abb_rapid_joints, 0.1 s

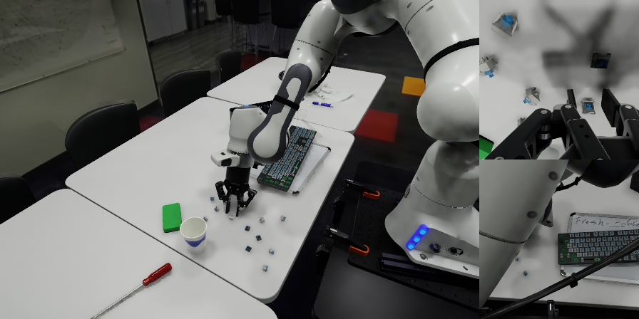R joints -42 56 32 -126 -34 165 -86, 487 60 17, -4 35 -94, -99 -13 -1, 34. Camera 154 567 689, 41 -68 -60, -87 -50 -2
MoveAbsJ [-42.4,55.9,31.9,-125.7,-34.1,164.9,-85.6], vmax, fine, tool0;
g_MoveTo 34.1;

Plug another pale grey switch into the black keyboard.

MoveAbsJ [-42.3,55.6,31.9,-126.0,-33.9,164.4,-85.4], vmax, fine, tool0;
g_MoveTo 33.6;
